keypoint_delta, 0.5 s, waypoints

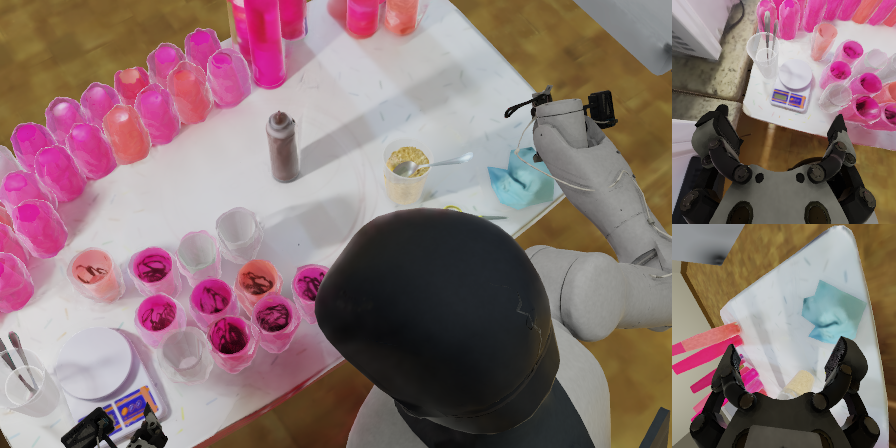R 408 1400 938, 10 80 59, 20 56 -80, 121. L -341 1302 304, -56 58 59, 71 -2 70, 121. Camera 1573, 0 89 46, 100 0 0

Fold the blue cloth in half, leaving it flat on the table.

R501522519507533466499485506
